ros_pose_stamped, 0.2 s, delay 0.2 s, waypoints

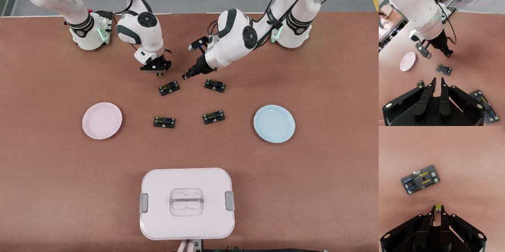R 207 -150 13, 1 0 -100, 1 -100 0, 17. L 314 -10 157, -11 -60 -79, -69 62 -37, 18. Camera 869 28 1034, -35 -3 -94, -1 100 -2
right_pose: {position: {x: 0.2071, y: -0.1504, z: 0.0132}, orientation: {x: 1.000, y: 0.006, z: 0.005, w: 0.000}}
right_gripper: {position: 0.0175}
left_pose: {position: {x: 0.3145, y: -0.0097, z: 0.1572}, orientation: {x: 0.339, y: -0.883, z: 0.276, w: 0.169}}
left_gripper: {position: 0.0180}

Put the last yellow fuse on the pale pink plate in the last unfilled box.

right_pose: {position: {x: 0.2078, y: -0.1507, z: 0.0242}, orientation: {x: 0.998, y: 0.054, z: -0.009, w: -0.016}}
right_gripper: {position: 0.0000}
left_pose: {position: {x: 0.3137, y: -0.0102, z: 0.1567}, orientation: {x: 0.341, y: -0.882, z: 0.277, w: 0.168}}
left_gripper: {position: 0.0176}
